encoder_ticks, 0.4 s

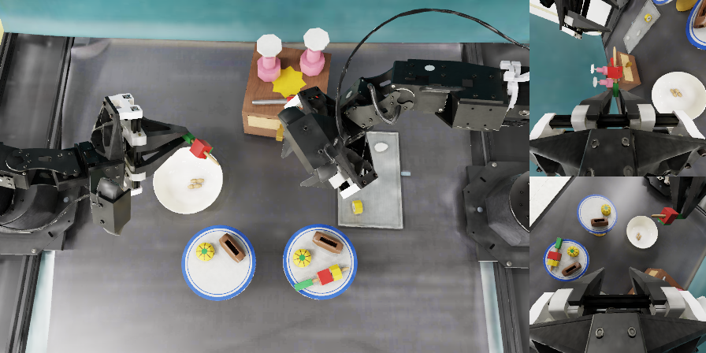R joints -11 -3 17 22 50 -58, 21 -40 208, -20 51 -84, 82 56 14, 44. L joints -9 -33 57 78 32 -25, 64 139 210, 41 -80 -44, -51 20 -84, 10. Camera -173 1 787, 29 1 -96, 3 -100 -1
1923,2010,2236,2303,2617,1393,44,1945,1673,2691,2939,2413,1764,10

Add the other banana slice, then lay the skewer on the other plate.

1953,1955,2347,2218,2600,1553,45,1945,1673,2691,2939,2413,1764,0
